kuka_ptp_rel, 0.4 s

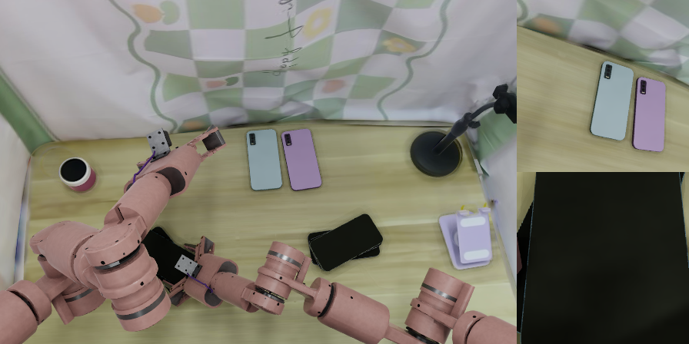R joints -52 115 46 -68 12 63 6, 306 169 18, 30 56 -77, 88 -48 0, 79. L joints -146 -110 144 -111 1 131 -98, 464 109 302, 67 -11 -73, 26 -89 38, 80. Camera 144 -2 1015, 35 0 -94, 0 -100 0

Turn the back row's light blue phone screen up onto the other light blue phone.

R: PTP_REL {A1 1.36, A2 -1.41, A3 0.30, A4 -9.72, A5 1.19, A6 9.49, A7 1.95}
R: GRIP(81.2)
L: GRIP(81.2)
